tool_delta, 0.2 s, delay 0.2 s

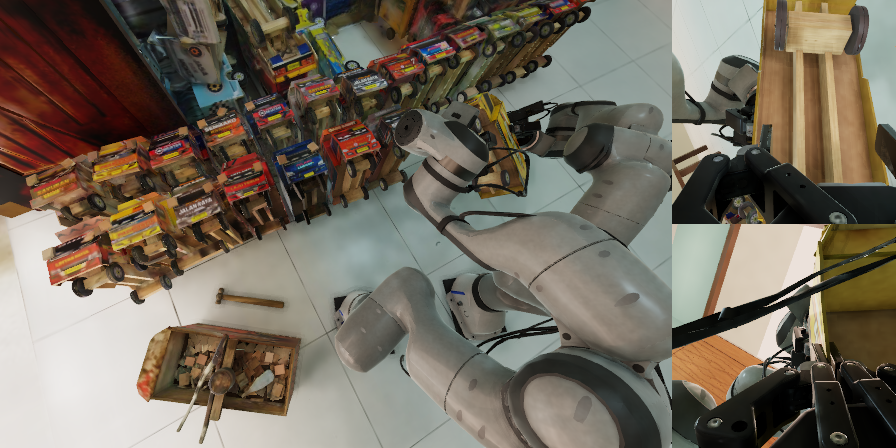R 577 632 512, -78 -56 -27, -60 79 9, 4. L 433 610 409, 78 58 24, -61 79 5, 76. Camera 931, 7 95 30, 100 -7 0

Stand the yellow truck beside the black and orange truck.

R498501497500500500496 L500500501499500500500
